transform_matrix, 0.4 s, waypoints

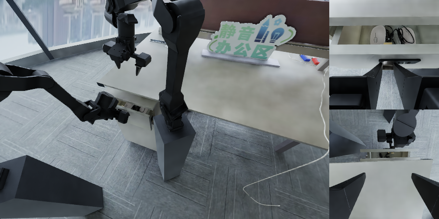R 251 -195 137, 2 17 -98, 68 72 14, 85. L 257 -87 -133, 48 -43 -76, -67 -74 0, 15. Camera -266 -167 471, 58 -23 -78, -36 -93 0
right matrix: -0.735 0.677 0.022 0.251 0.670 0.722 0.174 -0.195 0.102 0.142 -0.985 0.137; gripper: 0.085
left matrix: 0.562 -0.671 0.485 0.257 -0.512 -0.742 -0.433 -0.087 0.650 -0.005 -0.760 -0.133; gripper: 0.015

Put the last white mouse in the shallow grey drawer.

right gripper: 0.086
left matrix: 0.550 -0.677 0.488 0.269 -0.502 -0.736 -0.455 -0.100 0.667 0.005 -0.745 -0.133; gripper: 0.000
